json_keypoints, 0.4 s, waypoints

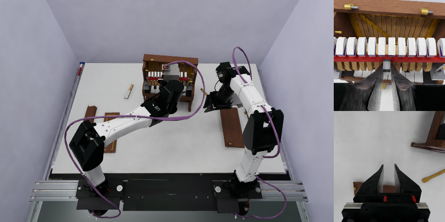R 338 -178 161, -2 15 -99, 99 11 0, 20. L 405 6 276, 99 1 -17, 1 -100 0, 10. Camera -159 19 971, 51 -1 -86, 1 -100 1
{"right": {"points": [340.2, -196.3, 280.1, 318.2, -180.4, 161.5, 358.0, -175.8, 161.5]}, "left": {"points": [286.8, 5.3, 296.6, 405.2, -8.5, 276.3, 404.9, 21.5, 276.4]}}

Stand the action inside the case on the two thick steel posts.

{"right": {"points": [340.3, -196.3, 280.1, 318.2, -180.4, 161.5, 358.3, -175.8, 161.5]}, "left": {"points": [301.8, 4.8, 289.6, 420.2, -4.0, 269.4, 420.0, 16.0, 269.4]}}
